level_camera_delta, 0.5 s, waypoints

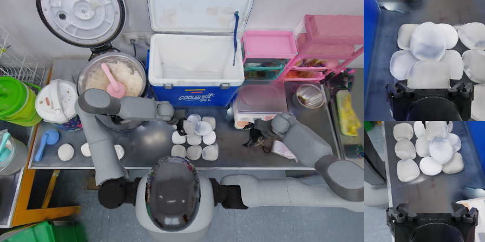R 346 1124 303, -33 94 7, 18 -1 98, 93. L 47 1249 396, 43 90 0, 0 1 -100, 90. Camera 1308, 1 94 33, 100 -1 0

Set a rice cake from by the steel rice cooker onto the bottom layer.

R500500500500500500499 L498493499500500501512
